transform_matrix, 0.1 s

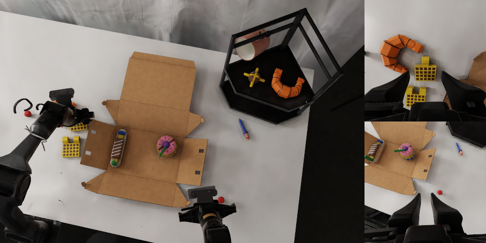R 201 -215 157, 43 17 -89, 37 -93 0, 25. L 396 284 51, 19 6 -98, 33 -95 0, 77. Camera 122 -165 1272, 27 6 -96, 21 -98 0
right matrix: 0.825 0.366 0.431 0.201 0.322 -0.931 0.173 -0.215 0.465 -0.003 -0.886 0.157; gripper: 0.025
left matrix: 0.927 0.325 0.189 0.396 0.319 -0.946 0.064 0.284 0.199 0.001 -0.980 0.051; gripper: 0.077

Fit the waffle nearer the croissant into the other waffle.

right matrix: 0.805 0.367 0.467 0.207 0.317 -0.930 0.184 -0.214 0.502 0.000 -0.865 0.162; gripper: 0.026
left matrix: 0.927 0.330 0.179 0.395 0.324 -0.944 0.065 0.284 0.190 -0.002 -0.982 0.037; gripper: 0.076
